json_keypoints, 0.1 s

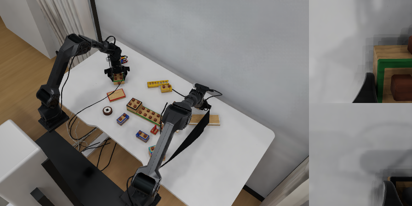R 580 -162 28, 47 12 -87, 25 -97 0, 31. L 423 312 28, 1 0 -100, 77 -63 1, 63. Camera -242 -561 1182, 46 40 -79, 66 -75 0
{"right": {"points": [523.1, -177.1, 132.5, 573.5, -137.7, 27.8, 586.1, -186.7, 27.7]}, "left": {"points": [421.9, 312.8, 148.1, 455.3, 285.9, 28.5, 390.8, 338.5, 27.7]}}

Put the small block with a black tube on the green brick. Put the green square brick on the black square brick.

{"right": {"points": [511.8, -170.0, 196.4, 562.0, -140.9, 90.9, 565.5, -160.5, 89.0]}, "left": {"points": [408.6, 280.7, 189.3, 423.0, 262.2, 69.7, 396.5, 294.7, 68.9]}}
